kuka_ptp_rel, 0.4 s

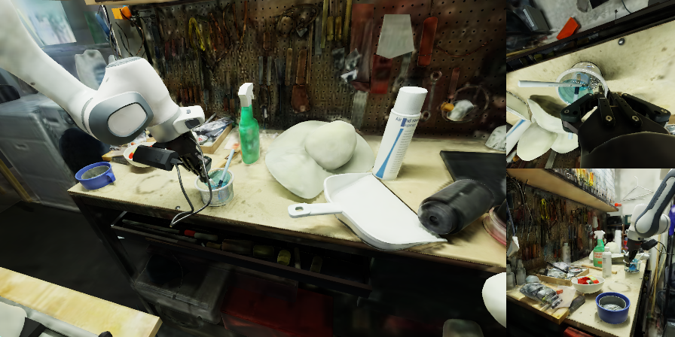R joints -15 4 -17 -145 -6 166 -10, 451 -283 56, 22 -18 -96, 31 94 -10, 9. Camera -18 -596 434, 79 27 -55, 28 -96 -7

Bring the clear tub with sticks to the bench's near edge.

PTP_REL {A1 0.05, A2 -0.03, A3 -0.08, A4 -0.03, A5 0.00, A6 0.00, A7 -0.02}
GRIP(0.1)
